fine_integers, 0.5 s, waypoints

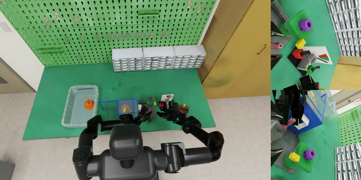R 438 -284 165, 59 69 -42, 63 -72 -31, 55. L 462 -197 137, 65 -59 -47, -67 -74 0, 33. Camera -109 -39 1425, 53 -3 -85, -8 -100 -1
43830,-28435,16509,-21486,-5734,-11729,5528,46249,-19750,13664,22515,-8691,13522,3319

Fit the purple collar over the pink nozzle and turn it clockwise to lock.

57182,-25470,14858,-23671,-10217,-11095,5641,36279,-6735,19546,24107,-7568,13247,3446
